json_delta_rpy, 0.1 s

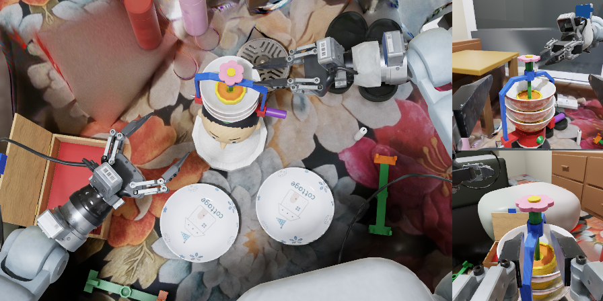R 445 -75 439, 20 96 -20, 98 -21 -1, 27. L 371 99 469, 48 -87 9, -88 -48 0, 90. Camera 118 64 1436, 21 -5 -98, -24 -97 0

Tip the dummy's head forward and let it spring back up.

{"right": {"position": {"x": 0.0, "y": 0.0, "z": -0.6}, "grip": 0.28}, "left": {"grip": 0.89}}
